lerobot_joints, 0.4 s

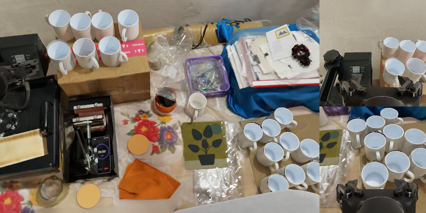R joints 7 -48 -109 136 66 2 16, 144 -434 128, 56 -12 -82, -20 -98 0, 89. L joints 97 25 -70 -107 -127 32 -33, 604 332 463, 77 -4 -64, -6 -100 0, 89. Camera 110 17 1087, 42 -7 -91, -18 -98 0
{"right_j1.pos": 6.9, "right_j2.pos": -48.5, "right_j3.pos": -108.7, "right_j4.pos": 136.2, "right_j5.pos": 66.1, "right_j6.pos": 1.6, "right_j7.pos": 15.8, "right_grip.pos": 100, "left_j1.pos": 96.7, "left_j2.pos": 24.9, "left_j3.pos": -69.8, "left_j4.pos": -106.6, "left_j5.pos": -127.3, "left_j6.pos": 32.4, "left_j7.pos": -33.0, "left_grip.pos": 99}

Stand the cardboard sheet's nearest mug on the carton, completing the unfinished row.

{"right_j1.pos": 14.2, "right_j2.pos": -46.3, "right_j3.pos": -116.3, "right_j4.pos": 138.2, "right_j5.pos": 69.6, "right_j6.pos": 1.9, "right_j7.pos": 28.1, "right_grip.pos": 100, "left_j1.pos": 96.7, "left_j2.pos": 24.9, "left_j3.pos": -69.8, "left_j4.pos": -106.6, "left_j5.pos": -127.3, "left_j6.pos": 32.4, "left_j7.pos": -33.0, "left_grip.pos": 100}
